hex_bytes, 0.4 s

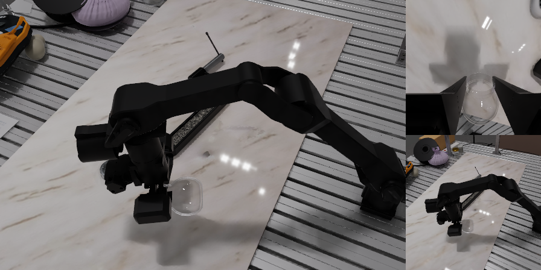R -103 685 453, 10 99 0, -2 1 100, 42. Camera 737, -3 74 67, 100 4 0

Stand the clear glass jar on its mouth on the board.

80B80785C7F6748803FFF
